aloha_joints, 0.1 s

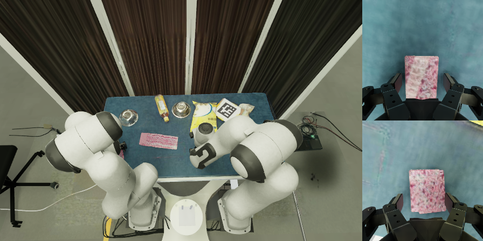R joints 37 2 -3 -167 1 168 -34, 278 -61 38, 0 0 -100, 37 -93 0, 68. L joints 48 7 -10 -166 9 173 -36, 272 449 19, 0 0 -100, 35 -94 0, 68. Camera -133 39 1189, 48 2 -88, 3 -100 0
[0.843, 0.126, -0.170, -2.894, 0.157, 3.011, -0.624, 0.80, 0.647, 0.031, -0.048, -2.912, 0.023, 2.940, -0.589, 0.80]

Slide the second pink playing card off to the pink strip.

[0.871, 0.062, -0.217, -2.911, 0.094, 2.967, -0.577, 0.80, 0.647, 0.031, -0.048, -2.912, 0.024, 2.940, -0.589, 0.80]
